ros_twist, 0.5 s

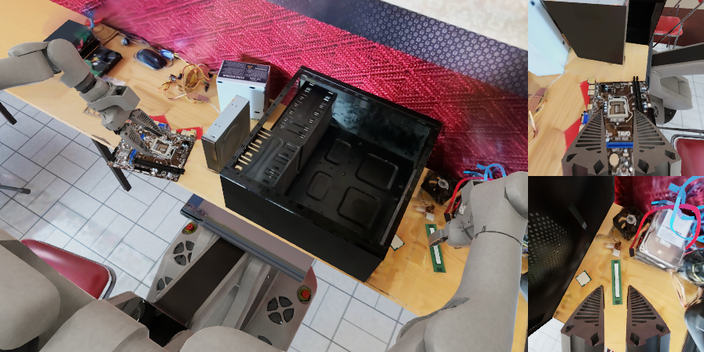R 572 -495 67, 16 7 -98, 43 -90 1, 54. L 462 337 38, 14 -48 -87, -96 -27 -1, 64. Camera 51 -282 957, 45 26 -86, 50 -86 0

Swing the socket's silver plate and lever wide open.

right_twist: {linear: {x: 0.000, y: 0.000, z: 0.000}, angular: {x: 0.00, y: 0.00, z: 0.00}}
right_gripper: {position: 0.055}
left_twist: {linear: {x: 0.000, y: -0.001, z: -0.002}, angular: {x: 0.00, y: 0.00, z: -0.02}}
left_gripper: {position: 0.066}
